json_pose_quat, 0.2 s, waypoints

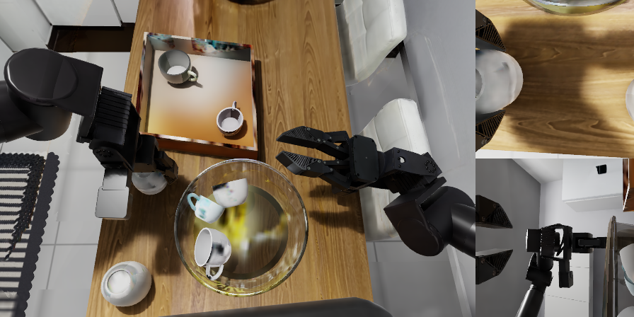R 367 -79 215, 9 95 31, -100 10 0, 27. L 377 183 33, 0 -1 -100, 3 100 -1, 74. Camera 146 8 714, 37 -1 -93, -1 -100 1
{"right": {"position": [0.367, -0.079, 0.215], "rotation": [0.599, -0.393, 0.435, 0.545], "gripper": 0.027}, "left": {"position": [0.377, 0.183, 0.033], "rotation": [0.000, -0.015, -1.000, 0.006], "gripper": 0.074}}

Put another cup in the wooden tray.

{"right": {"rotation": [0.599, -0.393, 0.436, 0.545], "gripper": 0.028}, "left": {"position": [0.375, 0.185, 0.020], "rotation": [0.004, -0.011, -1.000, 0.000], "gripper": 0.033}}
